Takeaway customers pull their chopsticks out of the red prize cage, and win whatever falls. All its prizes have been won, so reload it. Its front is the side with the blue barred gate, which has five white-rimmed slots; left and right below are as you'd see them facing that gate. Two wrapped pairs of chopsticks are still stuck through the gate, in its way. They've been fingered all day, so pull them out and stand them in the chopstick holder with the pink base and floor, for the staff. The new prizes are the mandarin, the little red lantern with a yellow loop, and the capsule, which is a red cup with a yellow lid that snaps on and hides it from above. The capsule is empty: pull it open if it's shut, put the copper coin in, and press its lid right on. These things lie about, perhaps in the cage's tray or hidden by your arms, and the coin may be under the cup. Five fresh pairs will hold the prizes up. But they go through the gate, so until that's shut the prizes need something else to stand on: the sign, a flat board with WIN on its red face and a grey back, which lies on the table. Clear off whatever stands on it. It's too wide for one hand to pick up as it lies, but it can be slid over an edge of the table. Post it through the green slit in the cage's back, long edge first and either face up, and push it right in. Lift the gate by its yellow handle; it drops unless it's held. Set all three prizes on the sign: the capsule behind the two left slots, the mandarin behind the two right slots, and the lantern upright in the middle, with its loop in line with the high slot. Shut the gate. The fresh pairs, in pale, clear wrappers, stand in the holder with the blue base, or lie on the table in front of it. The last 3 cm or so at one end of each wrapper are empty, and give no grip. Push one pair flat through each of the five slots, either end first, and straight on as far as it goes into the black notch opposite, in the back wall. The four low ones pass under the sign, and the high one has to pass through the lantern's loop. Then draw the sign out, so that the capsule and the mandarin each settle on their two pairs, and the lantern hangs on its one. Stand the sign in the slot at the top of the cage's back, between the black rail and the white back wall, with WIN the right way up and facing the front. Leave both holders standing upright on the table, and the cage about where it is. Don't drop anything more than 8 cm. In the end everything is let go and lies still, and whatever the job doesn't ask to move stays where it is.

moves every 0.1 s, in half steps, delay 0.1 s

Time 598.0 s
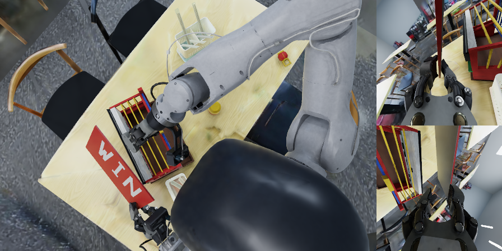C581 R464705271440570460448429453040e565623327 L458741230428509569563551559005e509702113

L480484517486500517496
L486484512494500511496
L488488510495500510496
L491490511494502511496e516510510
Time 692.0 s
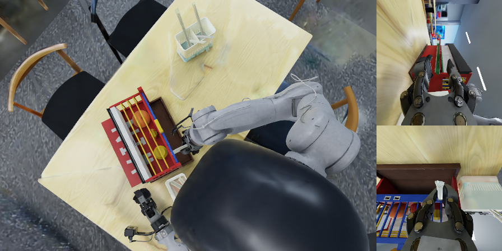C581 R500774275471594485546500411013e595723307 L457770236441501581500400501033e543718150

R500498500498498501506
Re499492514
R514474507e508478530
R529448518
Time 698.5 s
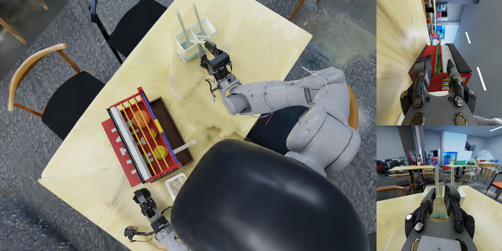C581 R515753370445478581582501557021e608713313 L457770236441501581500400501033e543718150

R492498509
R492496509
R494498508
R497498505501500502495
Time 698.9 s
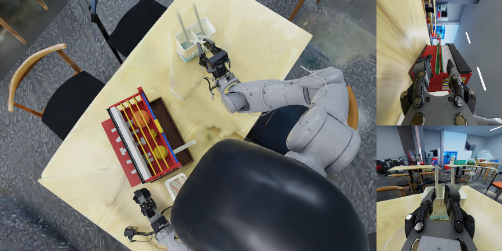C581 R514752372445478581583501556021e607713313 L457770236441501581500400501033e543718150

R498500501501500502495
R500500500500500500490
R499500498500500500492
R500500500500500500493
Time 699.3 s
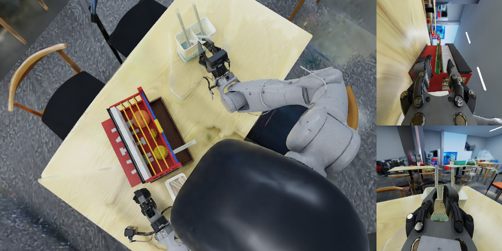C581 R514752372445478581583501556010e607714313 L457770236441501581500400501033e543718150

R500500500500500500495
R500500500500500500495
R500500500500500500495
R502500499500500500495
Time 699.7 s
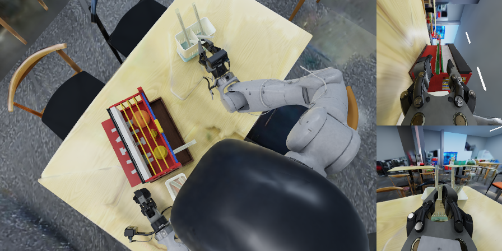C581 R513752373445478581583501556009e607714313 L457770236441501581500400501033e543718150

R502500499500500500505
hold
hold
hold
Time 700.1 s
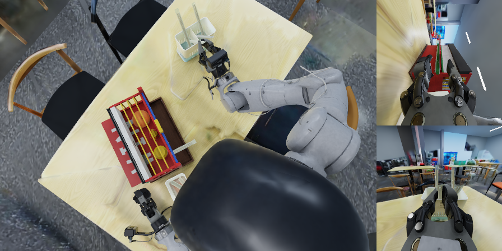C581 R514752372445478581583501556009e608712314 L457770236441501581500400501033e543718150

R502476496
R505452493
R509414489
R512392484
R511380482
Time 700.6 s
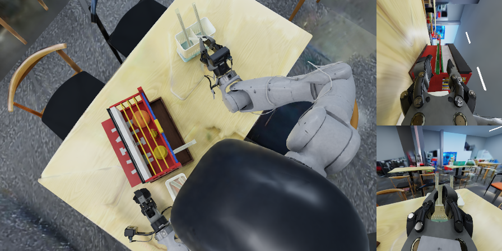C581 R515738370446478581583501556009e613705317 L457770236441501581500400501033e543718150

R513382481
R503414482484496506500e532438515
R493448482471494512500e523454509
R490476485464496513500
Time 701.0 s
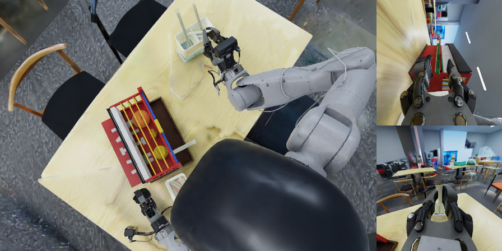C581 R516721367445485582582511556009e619693321 L457770236441501581500400501033e543718150

R485486486464496513500
R484490488465494515500
R485494489465494515500
R485496489464494513500
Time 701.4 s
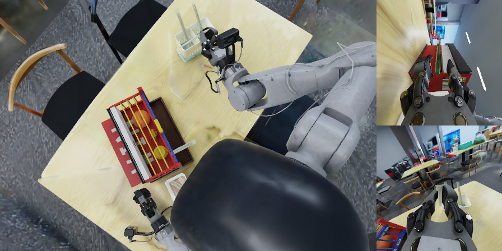C581 R513720365444499583578531553009e621688322 L457770236441501581500400501033e543718150

R485496489464494513500
R487498488466496513500
R490500488465496512500
R491504487462498512500
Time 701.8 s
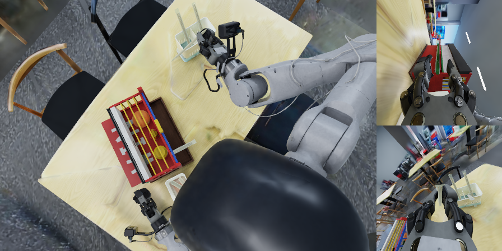C581 R511721362441518578572555542009e620679325 L457770236441501581500400501033e543718150

R491504487465498509500e480420528
R501514483466500506500
R511516485467504502500
R521530482466506498500e463408519
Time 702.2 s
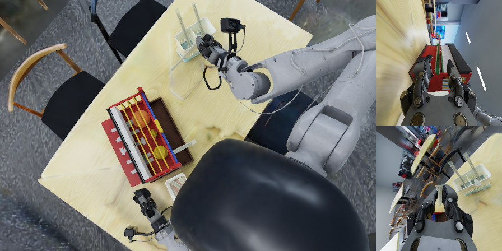C581 R511725359441536572569569523009e617664330 L457770236441501581500400501033e543718150

R527540479466508495500e472426511
R531546478467508492500
R533546477465510493500
R533542480466512495500
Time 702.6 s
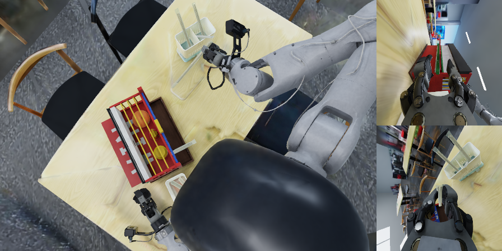C581 R517733354446554565572569502009e613653331 L457770236441501581500400501033e543718150

R531542478465512496500
R532544475464512495500
R531544478465512493500
R527542476466512495500
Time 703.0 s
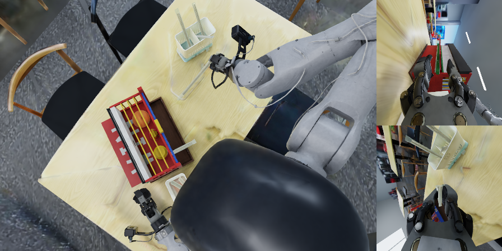C581 R524744348455574550574563474009e613648330 L457770236441501581500400501033e543718150

R527542474465514496500
R526544466465514496500
R524544463466514495500
R519544455465516496500
